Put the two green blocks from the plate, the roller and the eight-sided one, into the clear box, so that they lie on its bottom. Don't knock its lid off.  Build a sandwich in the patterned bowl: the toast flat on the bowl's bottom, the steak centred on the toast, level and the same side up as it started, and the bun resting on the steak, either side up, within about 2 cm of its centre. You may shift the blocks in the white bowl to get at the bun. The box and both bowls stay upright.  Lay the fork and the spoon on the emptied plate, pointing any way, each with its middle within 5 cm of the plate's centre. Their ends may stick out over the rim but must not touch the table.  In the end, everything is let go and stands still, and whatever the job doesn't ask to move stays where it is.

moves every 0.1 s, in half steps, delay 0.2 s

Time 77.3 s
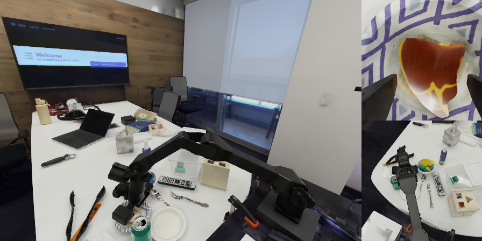C521 R462645365482598505536502593064

R603478571492534484500
R608496574494534484460
R600498570496532485460
R572498549497522490472
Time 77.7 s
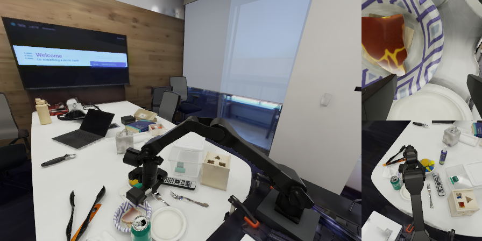C521 R480638378493600503557502582050

R547498531498514494494
R520498512500506497510
R505498503
hold
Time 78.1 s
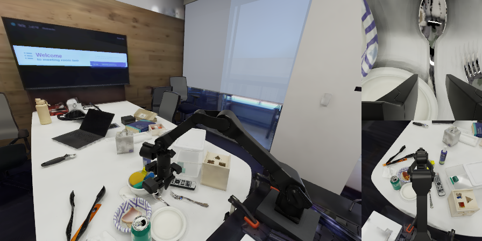C521 R491638385498600502566500575022

hold
hold
hold
R498518504
